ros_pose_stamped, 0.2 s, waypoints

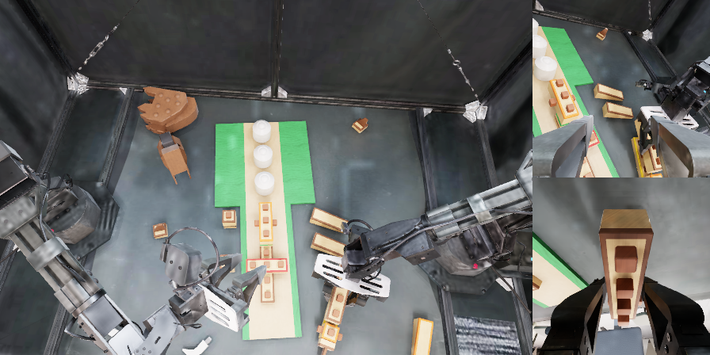R -144 -176 50, -26 8 -96, -27 -96 -1, 31. L -125 16 240, 70 -59 -39, -40 -79 47, 50. Camera -260 -17 867, 44 2 -90, 8 -100 1
right_pose: {position: {x: -0.1444, y: -0.1755, z: 0.0499}, orientation: {x: -0.981, y: 0.137, z: 0.133, w: 0.022}}
right_gripper: {position: 0.0314}
left_pose: {position: {x: -0.1249, y: 0.0158, z: 0.2402}, orientation: {x: 0.832, y: -0.067, z: 0.448, w: 0.321}}
left_gripper: {position: 0.0498}

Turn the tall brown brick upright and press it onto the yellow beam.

right_pose: {position: {x: -0.1461, y: -0.1768, z: 0.0450}, orientation: {x: -0.981, y: 0.135, z: 0.138, w: 0.015}}
right_gripper: {position: 0.0000}
left_pose: {position: {x: -0.1249, y: 0.0155, z: 0.2406}, orientation: {x: 0.830, y: -0.069, z: 0.453, w: 0.318}}
left_gripper: {position: 0.0496}
